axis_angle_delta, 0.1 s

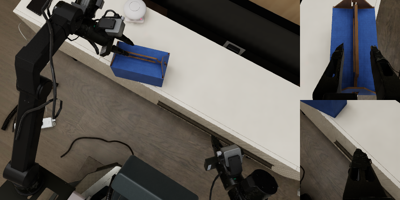R 377 -117 207, 62 64 -46, 72 -70 0, 0. L 491 248 199, 23 -79 -57, -96 -28 1, 34. Camera 277 43 869, 15 9 -98, 51 -86 0

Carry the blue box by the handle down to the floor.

right position: 0.0 -0.1 0.1; rotation: 0.90 -0.23 -0.37 0.3
left position: 0.2 -0.5 -0.4; rotation: 0.25 -0.92 0.30 0.3; gripper: 3.5
